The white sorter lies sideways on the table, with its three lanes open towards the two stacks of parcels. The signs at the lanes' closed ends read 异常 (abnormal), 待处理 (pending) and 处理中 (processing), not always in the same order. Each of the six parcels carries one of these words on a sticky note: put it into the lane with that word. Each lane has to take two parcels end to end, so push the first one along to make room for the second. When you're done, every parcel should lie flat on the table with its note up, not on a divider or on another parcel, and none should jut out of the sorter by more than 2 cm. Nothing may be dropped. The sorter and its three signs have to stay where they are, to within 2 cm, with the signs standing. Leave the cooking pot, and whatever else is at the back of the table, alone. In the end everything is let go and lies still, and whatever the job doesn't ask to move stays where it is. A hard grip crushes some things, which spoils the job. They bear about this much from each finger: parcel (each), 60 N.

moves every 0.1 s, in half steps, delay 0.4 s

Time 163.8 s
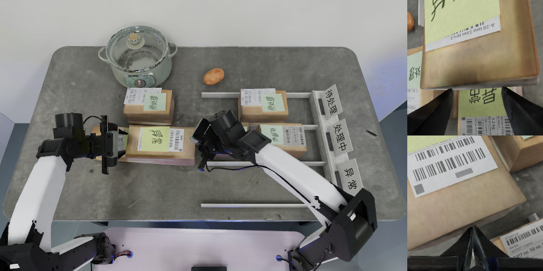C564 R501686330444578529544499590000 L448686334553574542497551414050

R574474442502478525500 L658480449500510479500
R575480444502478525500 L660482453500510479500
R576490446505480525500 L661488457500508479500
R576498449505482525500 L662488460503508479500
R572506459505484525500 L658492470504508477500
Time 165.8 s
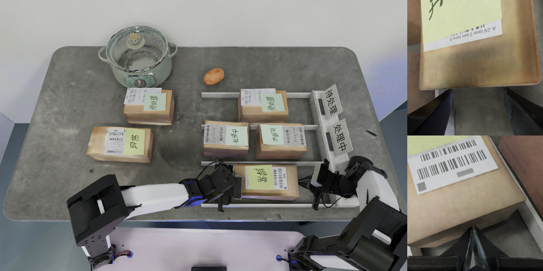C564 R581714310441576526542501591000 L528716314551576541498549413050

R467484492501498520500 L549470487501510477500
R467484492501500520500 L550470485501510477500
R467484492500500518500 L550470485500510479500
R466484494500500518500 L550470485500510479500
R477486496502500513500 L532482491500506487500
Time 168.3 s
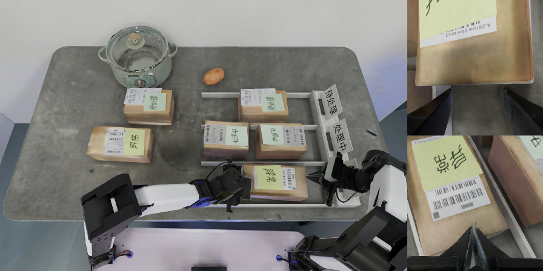C564 R585700311441576528541499591000 L535717314551576542498549413050

hold
hold
hold
R482498506498498499500 L483484501
R465498512 L467468501500500503500
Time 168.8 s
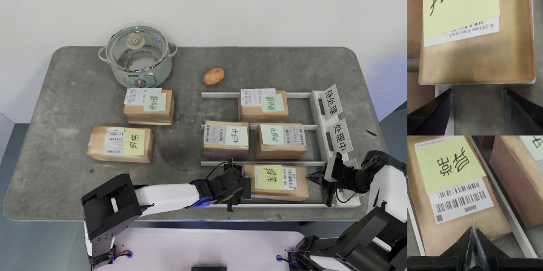C564 R585700311440575528541499591000 L535717315551575542499550413050

R443496523497496497500 L433454511496502505500
R428496528495496496500 L403454517491506508500
R416494533494496495500 L380468523488508508500
R410496536492498493500 L370482522487510509500
R406496538494500492500 L364494523487510509500
R407494541497500492500 L365494521488510508500
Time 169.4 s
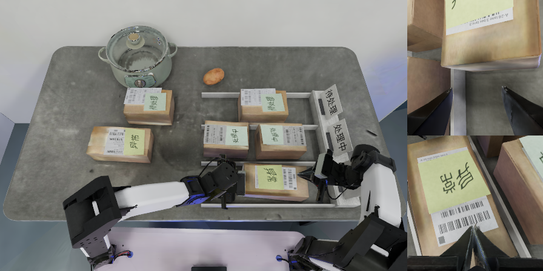C564 R576699313440576525538500593000 L527709316551575542500549413050

R407492544498502493500 L367494517489510506500
R405494545499502492500 L367494517490510505500
R404494544501502493500 L366496514489510504500
R401492544502504494500 L368496512490510502500
R401492544502504494500 L370494509490510502500
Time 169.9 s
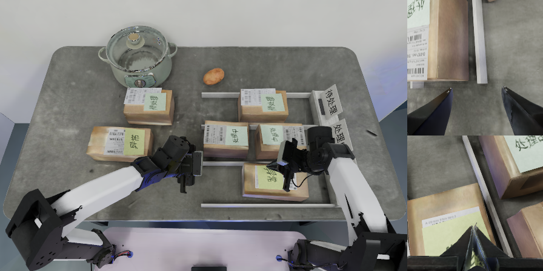C564 R552698319441579516532504595000 L496702325549580535497541409050

R398492544502504494500 L373490512493510502500
R400494543505504494500 L373492509493510499500
R398496541505504494500 L373494506494508498500
R397496543507504495500 L376494506494508498500
R395500542505506497500 L377494507495508496500
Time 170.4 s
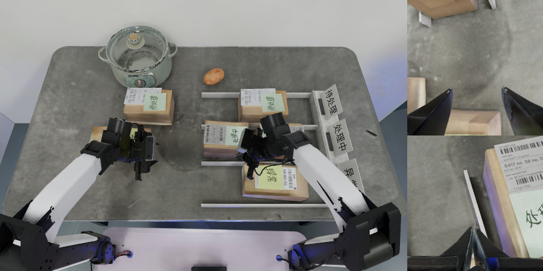C564 R527697326444582512529506595000 L462700333548583530496535407050

R397502540505506497500 L377496505497508495500
R397506540505506497500 L378498503495508493500
R398510539507504495500 L380502504495508493500
R398512536507504495500 L383506504497508492500
R412512532507506498500 L395516502499506492500
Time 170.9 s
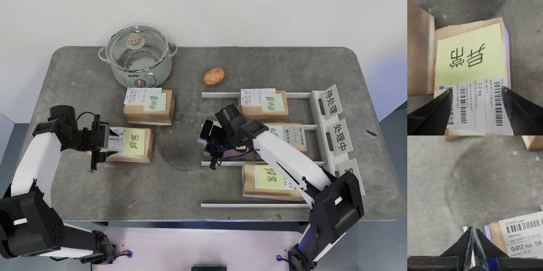C564 R501697333448584512529505596000 L429698340547584528497533406050

R424510527507506498500 L406524501499506492500
R447508525507506498500 L435520499499506492500
R459506520506504500500 L459516496498504490500
R478502516 L488504492498504490500
R491500513 L505500488498502493500
